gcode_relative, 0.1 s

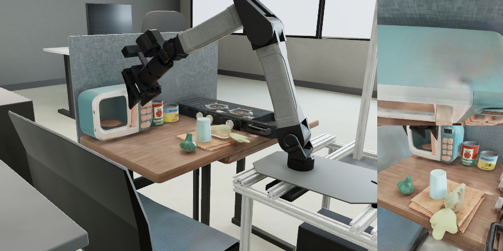R 509 115 111, 79 7 -60, 10 -100 1, 48. Camera -388 761 379, 69 -67 -29, -70 -72 0

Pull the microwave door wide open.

G91 G1 X2.1 Y0.8 Z-0.7 A0.0 B0.0 C0.0 S47.5
